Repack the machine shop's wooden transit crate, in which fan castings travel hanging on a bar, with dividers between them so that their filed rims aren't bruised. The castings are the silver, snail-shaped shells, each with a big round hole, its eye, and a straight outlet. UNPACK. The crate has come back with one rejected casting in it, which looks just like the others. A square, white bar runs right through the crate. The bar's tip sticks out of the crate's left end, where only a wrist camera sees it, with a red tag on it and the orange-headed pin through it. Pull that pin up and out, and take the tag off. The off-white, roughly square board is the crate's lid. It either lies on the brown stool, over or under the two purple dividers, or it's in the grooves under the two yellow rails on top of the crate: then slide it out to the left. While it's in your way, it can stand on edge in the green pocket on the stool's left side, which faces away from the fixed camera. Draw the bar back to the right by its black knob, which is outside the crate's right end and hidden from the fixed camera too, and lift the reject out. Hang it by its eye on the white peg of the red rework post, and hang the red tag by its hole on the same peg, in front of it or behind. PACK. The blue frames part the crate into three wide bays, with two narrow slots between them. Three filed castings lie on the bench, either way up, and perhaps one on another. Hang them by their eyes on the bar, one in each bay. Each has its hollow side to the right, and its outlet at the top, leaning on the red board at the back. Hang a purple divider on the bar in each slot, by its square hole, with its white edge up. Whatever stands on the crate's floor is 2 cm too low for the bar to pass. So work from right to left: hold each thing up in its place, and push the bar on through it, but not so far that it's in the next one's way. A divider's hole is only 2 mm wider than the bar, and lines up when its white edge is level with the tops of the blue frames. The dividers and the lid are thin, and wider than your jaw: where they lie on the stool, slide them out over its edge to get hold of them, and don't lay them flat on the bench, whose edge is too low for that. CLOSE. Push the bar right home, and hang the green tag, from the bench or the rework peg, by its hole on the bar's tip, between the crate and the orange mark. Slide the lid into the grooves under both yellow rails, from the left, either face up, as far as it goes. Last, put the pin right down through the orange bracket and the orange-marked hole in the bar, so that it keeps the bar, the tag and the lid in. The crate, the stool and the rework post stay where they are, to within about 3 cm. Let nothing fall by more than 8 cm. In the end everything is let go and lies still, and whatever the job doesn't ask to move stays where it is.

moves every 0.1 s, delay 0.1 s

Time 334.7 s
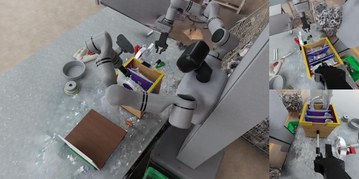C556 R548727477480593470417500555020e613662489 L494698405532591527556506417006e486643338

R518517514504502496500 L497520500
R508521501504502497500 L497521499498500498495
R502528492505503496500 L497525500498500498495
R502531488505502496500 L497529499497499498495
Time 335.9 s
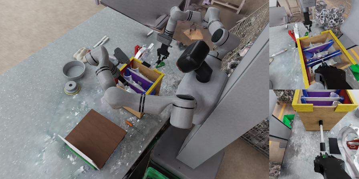C556 R550740475484596479419499559020e615669488 L493717406537590523556499417006e486654341

R503501501 L499509498
R503501502 L499508498
R503502502 L498507498499501500495
R503502502 L499505498e501505504
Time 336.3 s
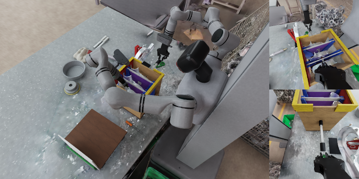C556 R550740475484596479419499559020e615669488 L492720406538590523556498417006e486655342

R503502502 L500502498
R503502501 L500501498
R503502501 L499501497
R503502502 L499501497
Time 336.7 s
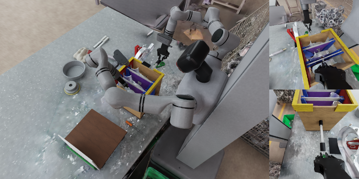C556 R550740475484596479419499559020e615669488 L492720407538590523556498417006e486656343

R503502502 L500501497
R503502502 L500501498
R503502501 L499501498
R503502501 L499501498
R503501501 L499501498
R503501501 L499501498
R502501501 L499501498
R502501501 L499501498
R502501501 L499501498
R502501501 L499500498
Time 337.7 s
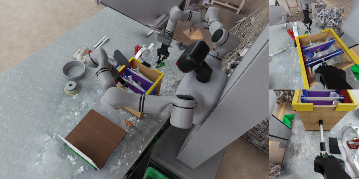C556 R550740475484597479420499559020e615669488 L492720406537590522556497417006e486656343

R502501501
R502501501
hold
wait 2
R497502495500500500487
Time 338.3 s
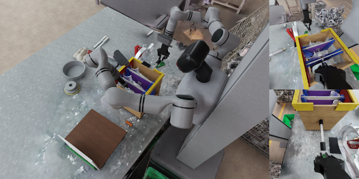C556 R550741475484597480419500559020e614669488 L492720406537590522555497417006e486656343

R493504489500500500487
R484502478500499500492
R478500472
R483498479
